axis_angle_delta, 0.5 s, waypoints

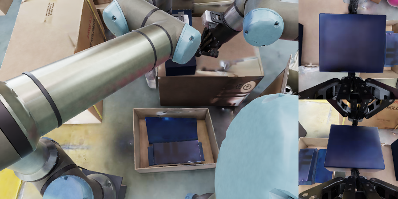R 543 -46 471, -5 46 -88, 98 20 5, 2. L 516 86 476, -1 -2 -100, -98 -20 1, 0. Camera 81 -4 1058, 39 16 -91, 18 -98 -9

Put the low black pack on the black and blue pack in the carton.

right position: -11.0 6.0 -6.6; rotation: 0.27 0.03 0.96 1.8; gripper: 0.2
left position: -11.1 5.3 -6.4; rotation: -0.41 -0.37 0.83 1.4
